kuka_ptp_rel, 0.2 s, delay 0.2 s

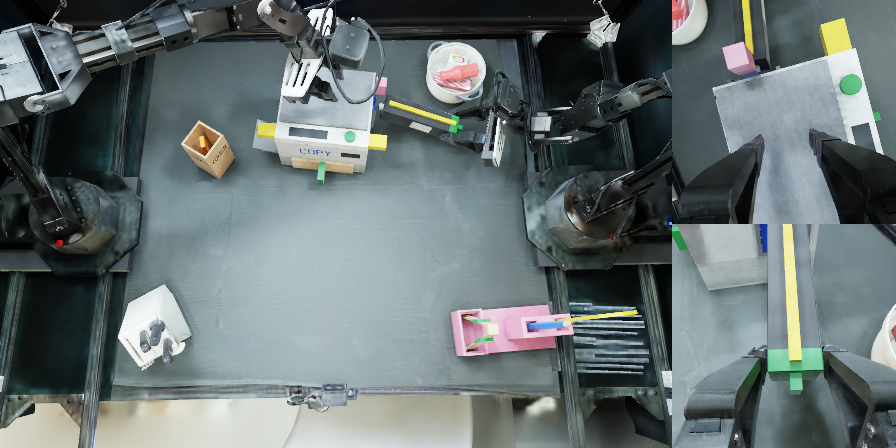R joints -67 2 74 122 57 -168, 178 -226 62, 23 87 -43, 97 -25 0, 36. L joints 29 16 -5 -20 56 55, 200 -8 174, -8 -48 -87, -95 31 -8, 35. Camera -236 -4 906, 25 0 -97, -1 -100 0

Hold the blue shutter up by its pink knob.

R: GRIP(0.0)
L: PTP_REL {A1 -0.07, A2 0.53, A3 -0.38, A4 -0.75, A5 -1.16, A6 -0.97}
L: GRIP(38.2)
